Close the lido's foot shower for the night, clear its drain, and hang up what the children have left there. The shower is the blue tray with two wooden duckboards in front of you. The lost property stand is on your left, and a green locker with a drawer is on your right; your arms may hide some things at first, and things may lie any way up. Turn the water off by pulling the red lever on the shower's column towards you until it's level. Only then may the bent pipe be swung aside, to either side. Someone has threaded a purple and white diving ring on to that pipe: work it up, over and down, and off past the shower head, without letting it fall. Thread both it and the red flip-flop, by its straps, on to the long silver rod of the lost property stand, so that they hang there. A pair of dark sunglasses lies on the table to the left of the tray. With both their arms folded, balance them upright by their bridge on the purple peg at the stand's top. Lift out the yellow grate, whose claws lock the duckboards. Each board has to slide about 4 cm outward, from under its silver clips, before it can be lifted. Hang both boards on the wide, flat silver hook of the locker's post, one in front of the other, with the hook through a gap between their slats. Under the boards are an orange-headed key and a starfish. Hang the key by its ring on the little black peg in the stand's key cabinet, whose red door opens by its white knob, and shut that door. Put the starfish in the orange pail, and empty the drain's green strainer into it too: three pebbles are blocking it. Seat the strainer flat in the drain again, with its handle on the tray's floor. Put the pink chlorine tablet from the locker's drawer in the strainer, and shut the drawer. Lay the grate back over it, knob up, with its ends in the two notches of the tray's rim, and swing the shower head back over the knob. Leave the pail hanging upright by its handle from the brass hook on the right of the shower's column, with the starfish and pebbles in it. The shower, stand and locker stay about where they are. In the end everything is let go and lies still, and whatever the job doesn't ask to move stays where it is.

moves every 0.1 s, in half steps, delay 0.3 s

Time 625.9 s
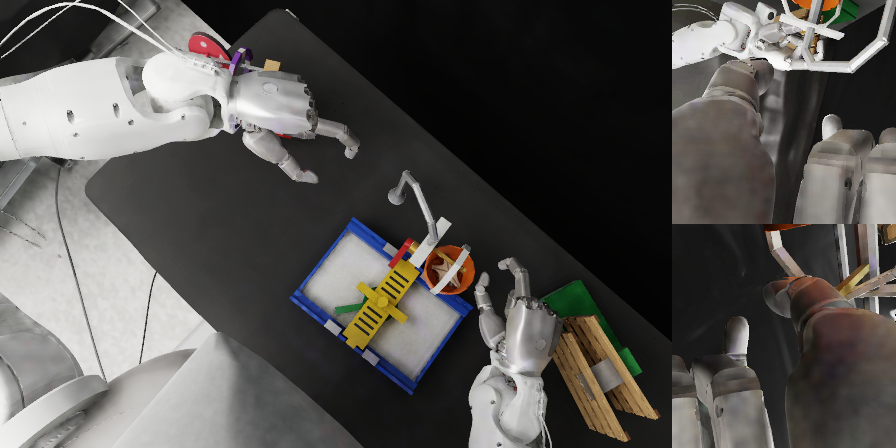C578 R566707276476543587430554454023e552671152 L496671311553573457582469548051e380623295

hold
L510502495496496506500
L523502489493492510500
L525502486493492512500
L525504488491492511500
L521502491493494510500
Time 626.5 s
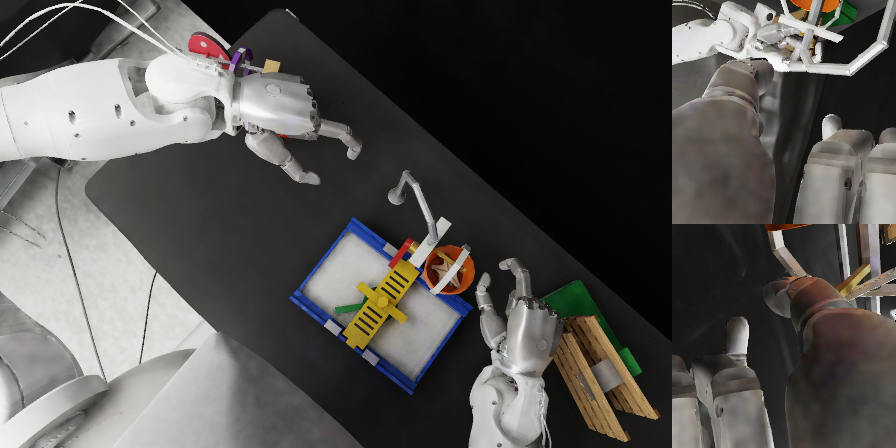C578 R565707276475543587430554453023e551672152 L498671310552574457581473552051e381623295

L521502489495496510517
L523502487493494512517
L525504486491492511509
L525504488493492512500
L519502489495494510500
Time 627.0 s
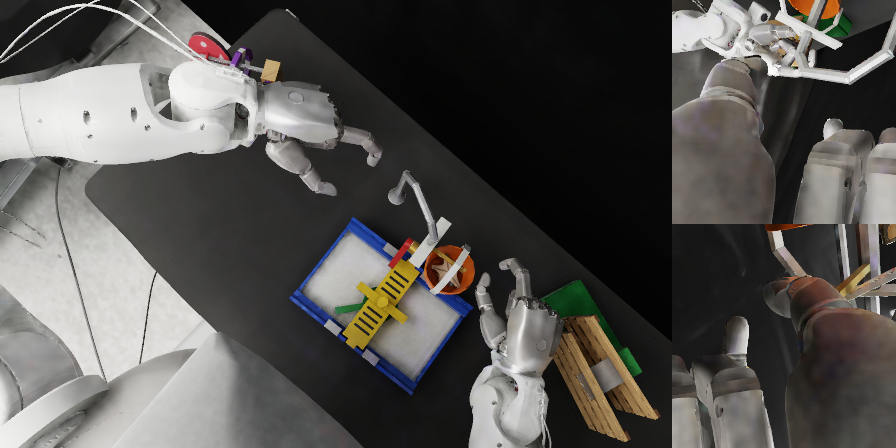C578 R565707276475543587430554453023e551672152 L504672307546577455580486558065e386621298

L521502489494494508511
L523504487491494509511
L525504486493494512506
L525504488493492514500
L519502489493494510500
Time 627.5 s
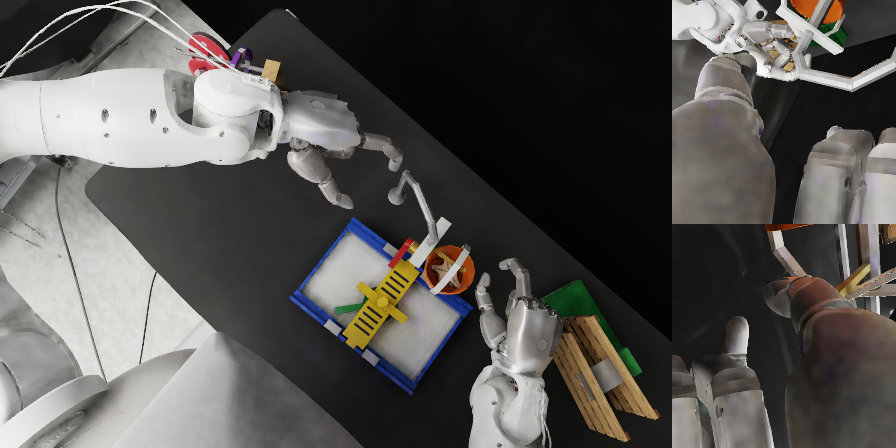C578 R565707276475543587430554453023e551672152 L510673303542577453577498564077e391620301

L519502489494496508500
L521504491493494510500
L521504489495494510500
L517502489495494510500
L515502491496496508500
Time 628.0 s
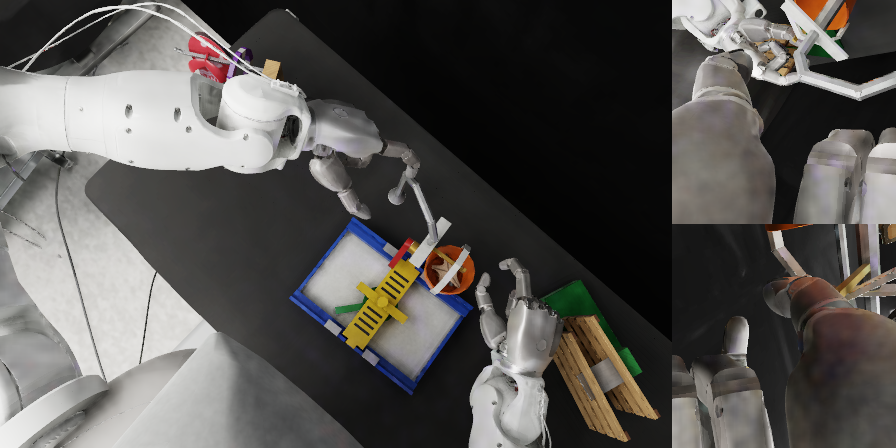C578 R565707276475543587430554453023e551672152 L516674301537578450572509569078e398618303

L514502493496496506500
L512502495496496506500
L510502495498498506500
L510502495498498506500
L510502495496496504500
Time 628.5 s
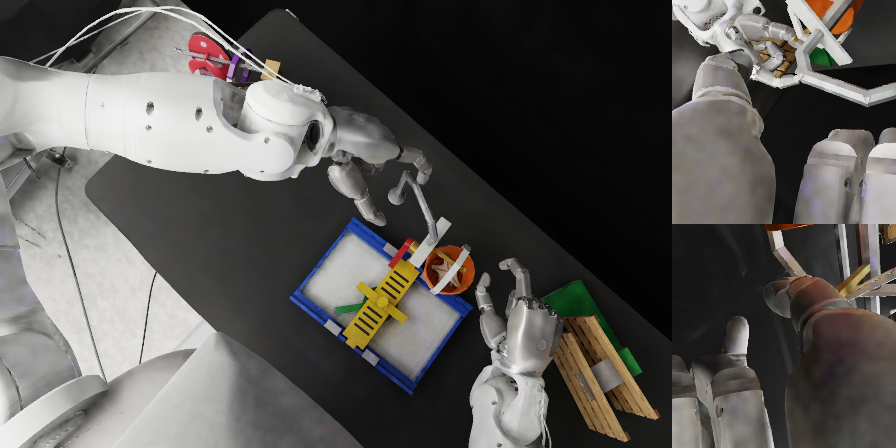C578 R565707276475543587430554453023e551672152 L520674299534579449568517572078e404617304

L508502495496496504500
L506502494
L506500496498498504500
L508500497
L508502497498498504500
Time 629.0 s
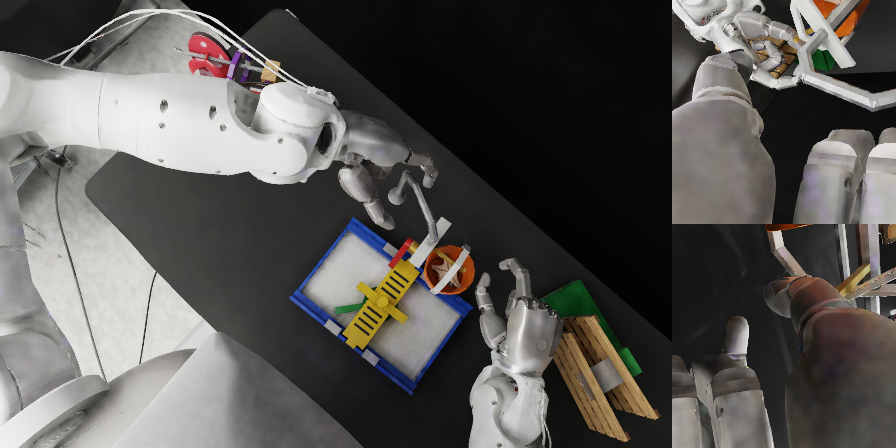C578 R565707276475543587430554453023e551672152 L522675297533579447565521573078e407616305

L506502496
L506502494498498504500
L506502496
L506500496498498504500
L506500496
